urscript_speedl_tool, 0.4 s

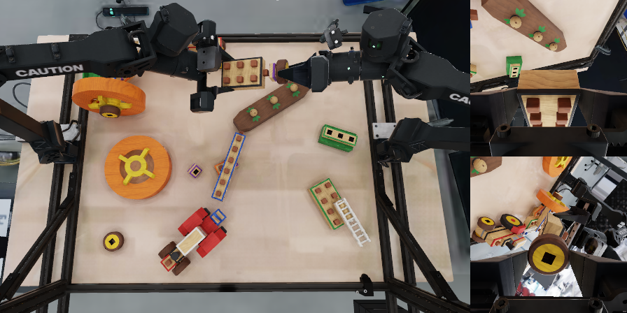R 110 552 297, -93 34 10, -34 -75 -56, 51. L -14 588 310, 78 62 12, 3 -22 97, 63. Camera 805, 0 98 20, 100 0 0

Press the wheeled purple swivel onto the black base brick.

speedl(in_tool([-0.001, 0.002, 0.014, 0.00, 0.00, -0.01]), a=5) # right
rq_move(220) # right
speedl(in_tool([0.000, 0.000, 0.000, 0.00, 0.00, 0.00]), a=5) # left
rq_move(183) # left
